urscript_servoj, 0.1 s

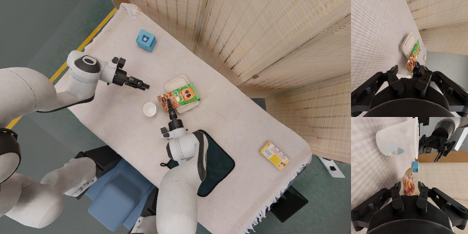R joints 15 42 8 -117 140 123 55, 591 115 62, 54 81 -23, 13 18 97, 52. L joints 13 28 7 -122 -80 113 12, 572 255 116, 34 -81 -47, 18 -43 88, 70. Camera 526 10 877, 4 4 -100, 64 -77 -1
servoj([0.2536, 0.7385, 0.1380, -2.0400, 2.4365, 2.1489, 0.9562]) # right
rq_move(99) # right
servoj([0.2249, 0.4853, 0.1146, -2.1366, -1.3900, 1.9746, 0.2069]) # left
rq_move(46) # left

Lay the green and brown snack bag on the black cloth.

servoj([0.2513, 0.7339, 0.1385, -2.0452, 2.4363, 2.1481, 0.9561]) # right
rq_move(204) # right
rq_move(45) # left
